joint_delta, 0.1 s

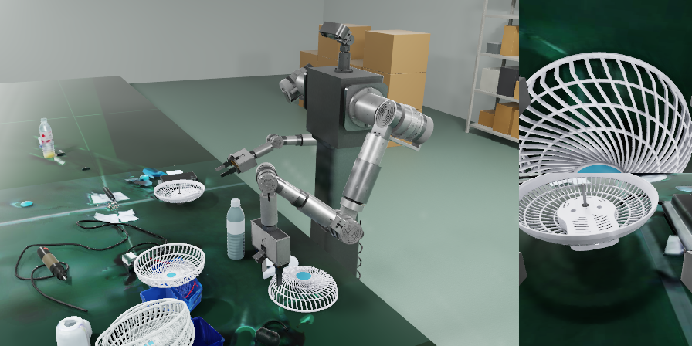R joints 61 -74 -77 -119 27 25 -7, 373 -419 116, 93 0 -37, -1 -100 -1, 80. L joints -115 -85 102 -103 -14 128 -27, 457 449 94, -5 -2 -100, 18 -98 1, 80. Camera 934 1681 901, -32 -88 -34, -94 34 0

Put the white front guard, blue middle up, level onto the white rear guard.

L503513504507486485474500
